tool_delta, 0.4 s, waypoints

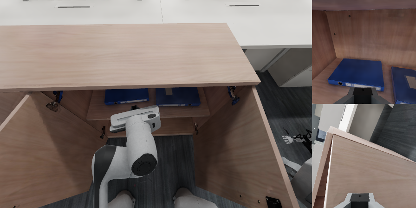R 403 411 17, -32 49 81, 40 84 -36, 0. L -94 489 245, -24 48 85, 96 1 27, 0. Camera 1248, 1 88 48, 100 -1 0

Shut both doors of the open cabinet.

R500500500 L548422460502501498500
